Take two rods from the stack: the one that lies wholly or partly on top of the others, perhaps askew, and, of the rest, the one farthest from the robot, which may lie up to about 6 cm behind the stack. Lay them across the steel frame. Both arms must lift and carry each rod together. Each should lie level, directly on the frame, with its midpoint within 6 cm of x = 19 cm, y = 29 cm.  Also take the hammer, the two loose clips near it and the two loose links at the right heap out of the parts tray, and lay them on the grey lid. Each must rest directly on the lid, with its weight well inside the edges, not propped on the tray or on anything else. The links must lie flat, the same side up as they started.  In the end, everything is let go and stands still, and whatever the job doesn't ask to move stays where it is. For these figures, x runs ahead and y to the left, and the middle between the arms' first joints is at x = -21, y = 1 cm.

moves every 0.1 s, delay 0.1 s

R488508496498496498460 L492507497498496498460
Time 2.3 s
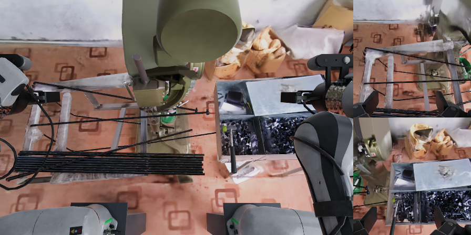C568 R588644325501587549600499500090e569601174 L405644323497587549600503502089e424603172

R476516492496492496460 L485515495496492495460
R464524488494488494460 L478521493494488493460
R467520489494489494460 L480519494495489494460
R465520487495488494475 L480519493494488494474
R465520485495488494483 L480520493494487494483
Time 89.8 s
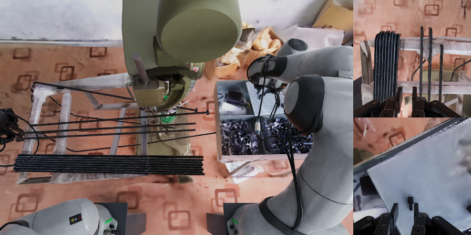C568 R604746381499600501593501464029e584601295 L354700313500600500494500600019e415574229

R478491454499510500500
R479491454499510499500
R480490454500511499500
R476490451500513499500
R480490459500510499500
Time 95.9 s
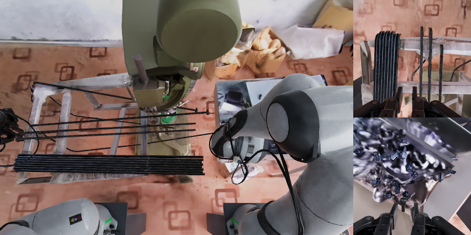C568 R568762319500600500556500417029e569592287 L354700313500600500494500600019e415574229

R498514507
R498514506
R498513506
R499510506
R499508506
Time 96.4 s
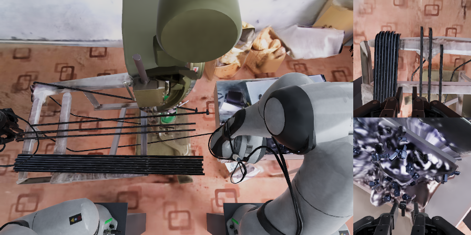C568 R568765319500600500556500417029e570595290 L354700313500600500494500600019e415574229

R499505506
R499504505
R498503505
R498503505
R498503505
R499503505
R499503505
R499504504
R499504503
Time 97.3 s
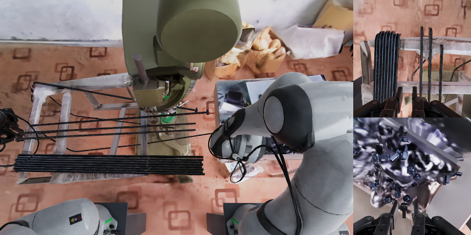C568 R568766320500600500555500417029e570596291 L354700313500600500494500600019e415574229

R499504503
R499503503
R499503503
R499503502
R499503502
R499502501
R499502501
R500502501
R500502501
R500502501
R500502502
R499502502
R499501501
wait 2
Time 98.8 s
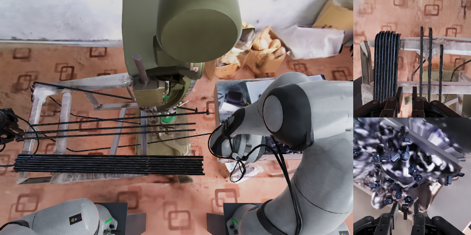C568 R568766320500600500555500417029e570596292 L354700313500600500494500600019e415574229

R500501501500501500472
R500501501500501500472
R500501501500501500472
R500501501500501500488
R500501501500501500491
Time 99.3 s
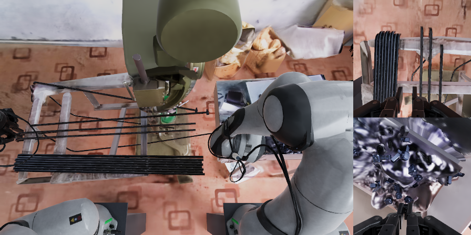C568 R568766320500600500555500417010e570596291 L354700313500600500494500600019e415574229

R499501501500500500491
R499501500500500500491
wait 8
R499478500
R499455500
R502444503
R505434505
R512440510
R518451513
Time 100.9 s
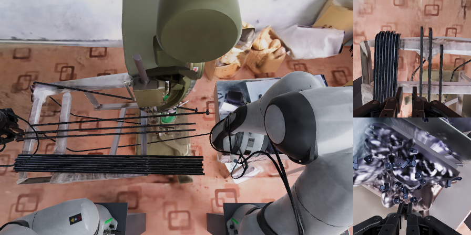C568 R569758325500600500556500417010e568590284 L354700313500600500494500600019e415574229

R524466518
R530478523
R533486530
R524490523
R526492525
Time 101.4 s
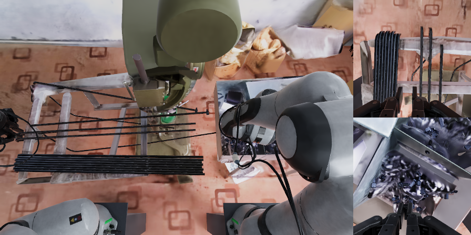C568 R577748334500600502554502416010e570585276 L354700313500600500494500600019e415574229

R529495526498498500491
R533496531497498499491
R528497524497498499491
R530497526497498499491
R531497528497497499491
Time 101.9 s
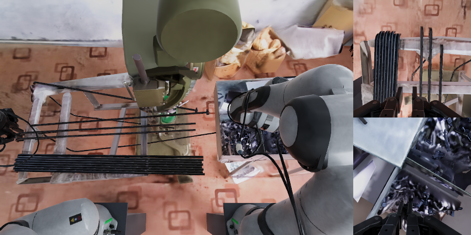C568 R585747344499600502553502415010e573587279 L354700313500600500494500600019e415574229

R535495532497497499491
R529495525498497499491
R531495526498497499491
R532495527497497499491
R536494532497497499491
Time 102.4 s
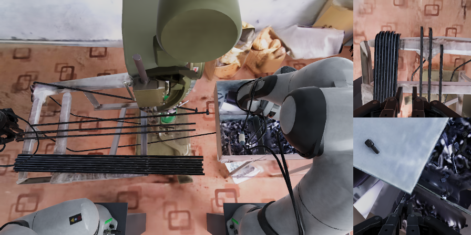C568 R594746355499600502553503415010e575590284 L354700313500600500494500600019e415574229

R530494525497498499491
R531495524497498499491
R529496522497497498491
R528496521497497498491
R525496517497497498491
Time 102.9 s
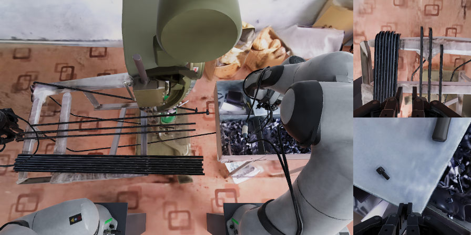C568 R602746365498600502553503415010e578594289 L354700313500600500494500600019e415574229

R521500512497497498491
R518504507497497498491
R516506504497497498491
R514505503498498499491
R513504502498498499491
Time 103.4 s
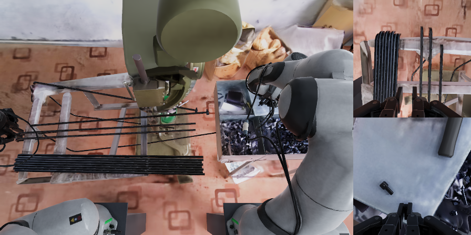C568 R606749370499600502553502416010e579598293 L354700313500600500494500600019e415574229

R511503502
R509503502
R507503502
R506500502
R506497503
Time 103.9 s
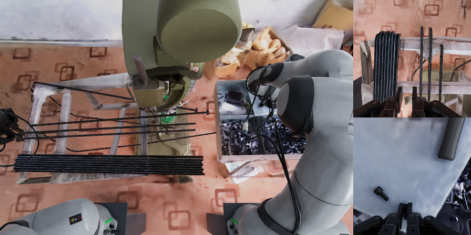C568 R607753369499600500554501416010e580600295 L354700313500600500494500600019e415574229

R507496503
R507496503
R507496503
R507496502
R507496502
R506496502
R505496501
R505496501
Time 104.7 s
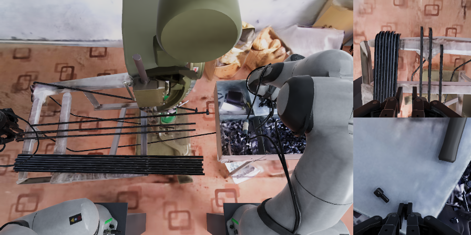C568 R607753370499600500554501416010e580601296 L354700313500600500494500600019e415574229

R505496501
R505496501
R505496501
R505496501
R504496501
R503497500
R502497499
R501498498
R500498498
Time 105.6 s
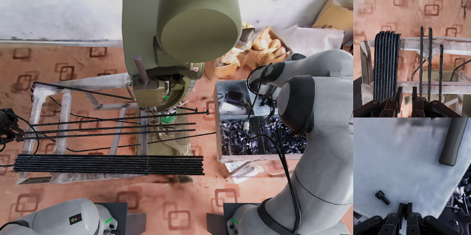C568 R608752371499600501554501416010e581601296 L354700313500600500494500600019e415574229

R500498498
R500498498
R500498498
R500498498
R500498498
R500498498
R500498498
R500498498499500500514
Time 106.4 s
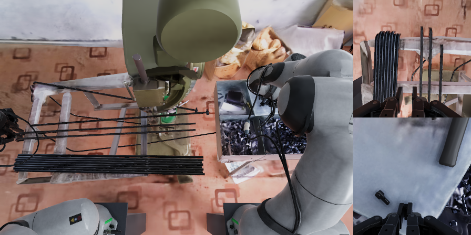C568 R608752371500600501555501417010e581601296 L354700313500600500494500600019e415574229

R500498498499501500512
R500498499500501500512
R500498499
R500498499
R500498499
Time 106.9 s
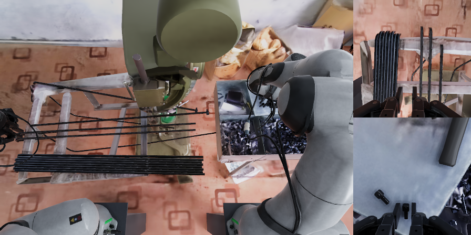C568 R608752370500600500556500417022e581600295 L354700313500600500494500600019e415574229

R500498499
R500498499
R500498499
R500498499
R500498499
R501482498500499500500
R502465496500497500500
R507464488500491501500
R511467478500484503500
R515480468500477504500
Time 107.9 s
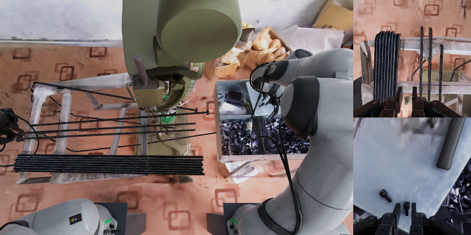C568 R610746371499600501558501419022e581598293 L354700313500600500494500600019e415574229

R518492461500474504500
R517500459500472505500
R515503461501471505500
R514503463502470505500
R514501466503470504500
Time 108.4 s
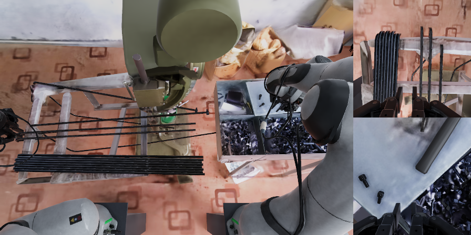C568 R620744357494600499582505443022e589593285 L354700313500600500494500600019e415574229

R514500467504470504500
R514499467504470504500
R514499467505471504500
R515500467505471504500
R514503469505472504500
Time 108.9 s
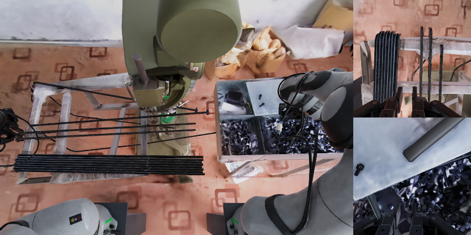C568 R627745347489599498596510472022e595591281 L354700313500600500494500600019e415574229

R511505473505475504500
R508506478505479503500
R502504487504486502500
R498507493503490501500
R496509497503493500500
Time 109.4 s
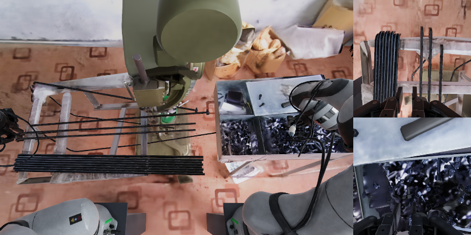C568 R633747337484599498599515497022e600591278 L354700313500600500494500600019e415574229

R496512499503494500500
R497514498503495500500
R499516498503496501500
R499518498502496501500
R500519499502496501500
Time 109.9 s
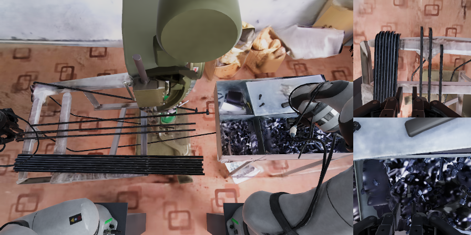C568 R632749336484599498599516502022e601591278 L354700313500600500494500600019e415574229

R499517501502497500500
R499514503502497500500
R498511504502498500500
R498508504502498500500
R499507505503498500500
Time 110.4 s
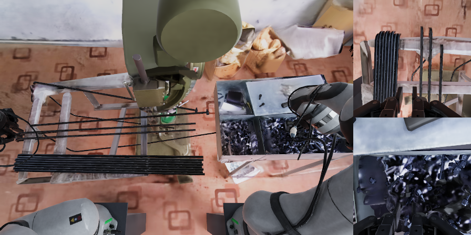C568 R633751335484599498599516503022e603593279 L354700313500600500494500600019e415574229

R499507504503498500500
R499507504502498500500
R498507503
R498508503
R498507503
R498507503
R498507503
R498507503
R498508503
R498507503
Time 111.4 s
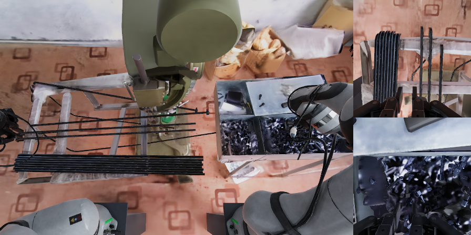C568 R633751335485599498599516504022e603593279 L354700313500600500494500600019e415574229

R499506502
R499504502
R500503502
R500503503
R500503502
R499513502501499502500
R498522501
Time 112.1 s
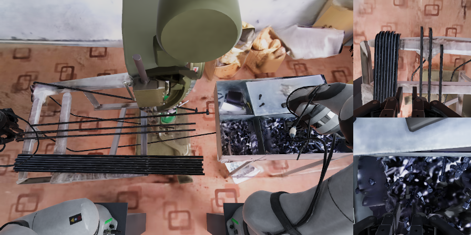C568 R632753335485599498599515505022e603594280 L354700313500600500494500600019e415574229

R497525502
R497527503
R498525505
R498521506
R499517507
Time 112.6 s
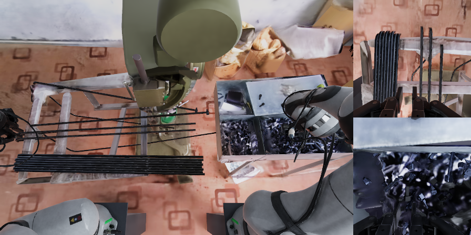C568 R631760334484599497598516507022e606597283 L354700313500600500494500600019e415574229

R499514507
R499512507
R499512506
R499513506
R500511505
